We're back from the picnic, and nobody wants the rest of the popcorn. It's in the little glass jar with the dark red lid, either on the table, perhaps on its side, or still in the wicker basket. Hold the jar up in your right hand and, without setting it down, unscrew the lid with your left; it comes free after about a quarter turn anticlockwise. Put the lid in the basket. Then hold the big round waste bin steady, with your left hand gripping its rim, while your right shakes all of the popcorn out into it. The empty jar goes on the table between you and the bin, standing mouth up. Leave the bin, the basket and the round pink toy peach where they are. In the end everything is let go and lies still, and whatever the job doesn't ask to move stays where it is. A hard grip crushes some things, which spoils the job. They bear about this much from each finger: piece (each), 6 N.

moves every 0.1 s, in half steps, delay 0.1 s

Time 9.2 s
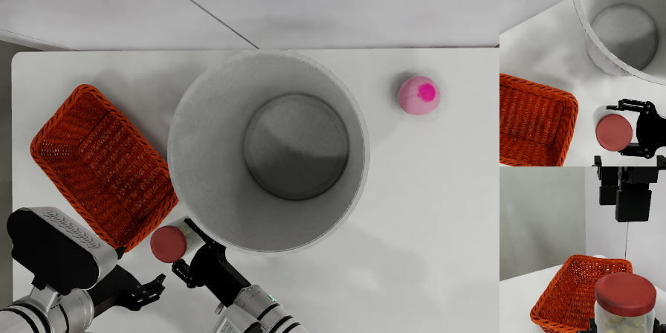C605 R425668210420536549551498586057e518638121 L425637206500600501587500450062e374559198

R482494478496496505490
R482494478496496507490
R482494476496496507490
R482496476496496507490
R490498484
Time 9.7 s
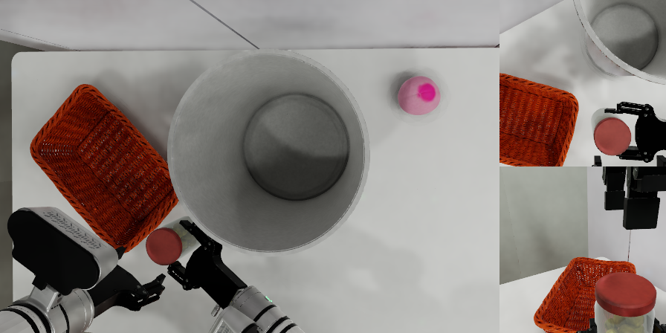C605 R424667208419535547550499587057e519638123 L425637206500600501587500450062e374559198

R494498492
R495500494
R497500497
hold
hold
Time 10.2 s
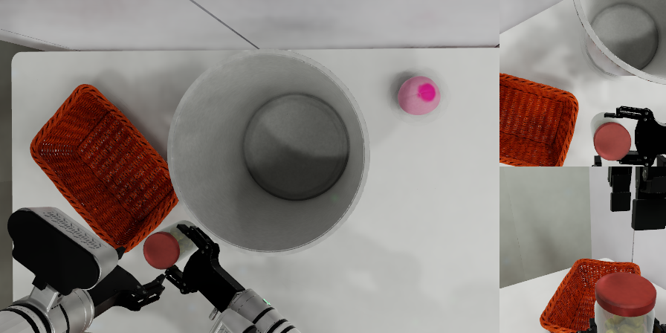C605 R423667207419534547550500587057e520638122 L425637206500600501587500450062e374560198

hold
L497522501
L494544505
L492560504
L495560503
L498538499
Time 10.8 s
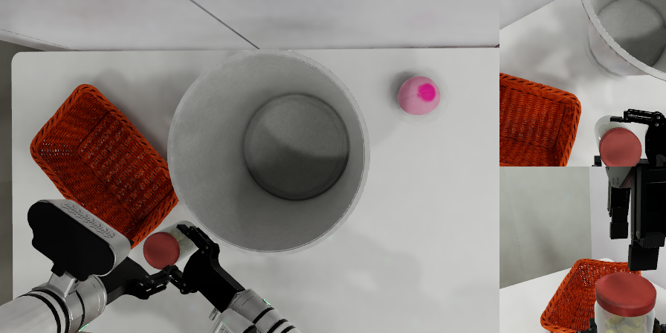C605 R423667207418534547550500587057e520638122 L424646206499600501587501450062e373563199

L500530500
L502534501
L501524498
L503514499
L502514501
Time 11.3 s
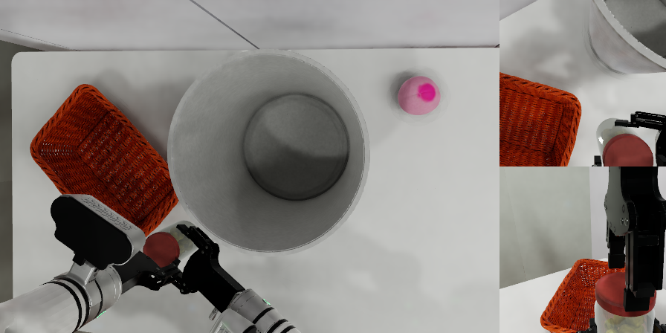C605 R423667207418534547550500587057e520638122 L424654207500600501587501450062e372568199

L500512500500500500481
L502504501500502500481
L502502501501500498488
L500500500500500500490
L499500502500500500490
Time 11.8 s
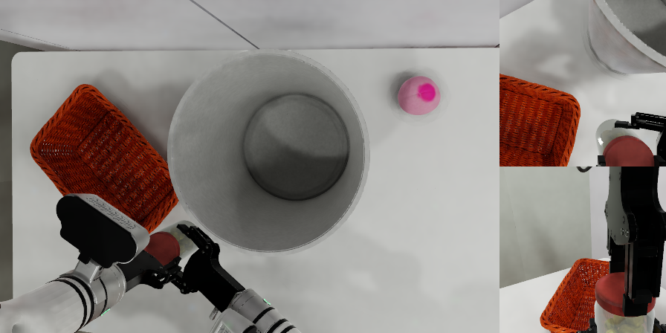C605 R423667207419534547550500587057e520638122 L424655206500600500587500450055e372569199

L499500502500500500490
L499500502500474500490
L499500502500448500490
L499500502500426500490
L499500502502410501490
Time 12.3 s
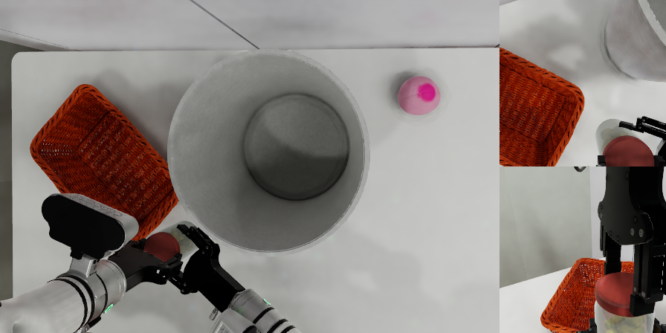C605 R423667207418535547550500587057e520638122 L424655206500600500599500484055e372568199

L499498502502402501490
L499498502500398500490
L499498502500396500490
L499500502500396500490
L499500502500404500490
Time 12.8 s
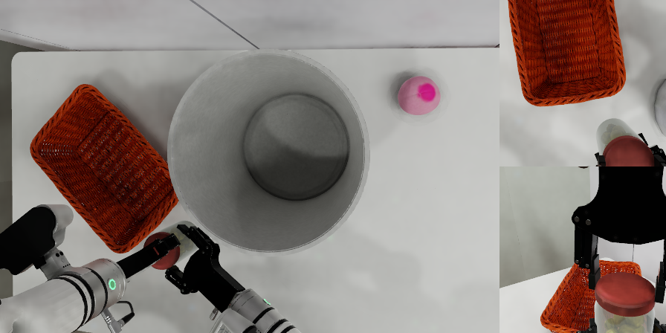C605 R423667207418534547550500587057e520638122 L424655206499600500575501566055e373566199

L499500502500408500490
L499498502502424501490
L499498502502442501490
L499492502500470500490
L499486502500494500490
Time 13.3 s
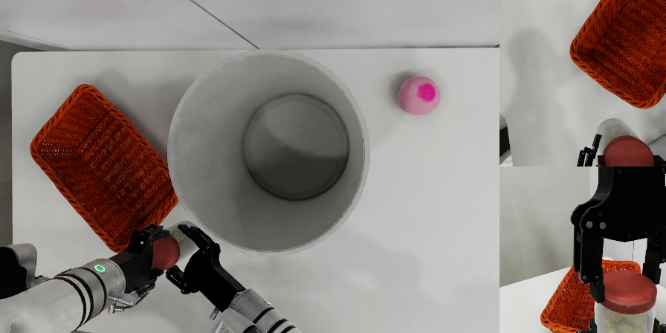C605 R423667207419535547550500587057e520638122 L424655206500600499514501599055e373563199

L499472502
L499462502
R501506498 L499474502
R501506498 L499490502
R501504498
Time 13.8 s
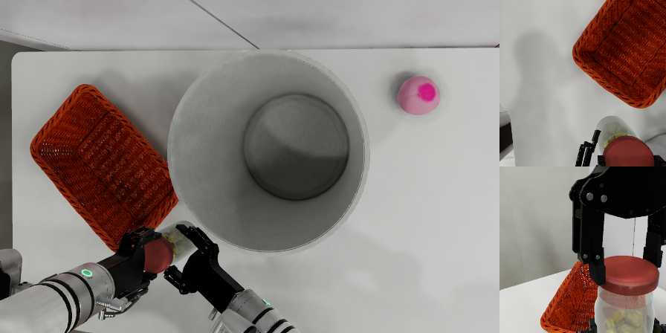C605 R423666207418534547550500587057e520638122 L424649206499600500514500599055e372560198

hold
hold
hold
L479498512500502500490
L456496526500506500490
L439498535500506500490
